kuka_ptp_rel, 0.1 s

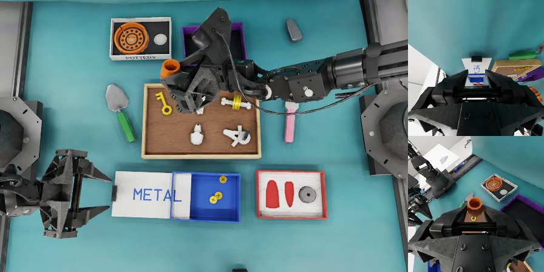R joints -7 15 27 48 -18 -16, 108 58 135, 32 82 -48, 78 -51 -35, 41. L joints -36 -17 58 34 28 120, -123 202 86, -4 -50 -87, 100 -6 -1, 47. Camera -128 -3 673, 20 0 -98, -2 -100 0

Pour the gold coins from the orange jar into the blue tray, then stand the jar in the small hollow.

R: PTP_REL {A1 -1.25, A2 1.47, A3 -1.98, A4 4.14, A5 0.45, A6 -5.90}
R: GRIP(0.0)
L: GRIP(47.5)
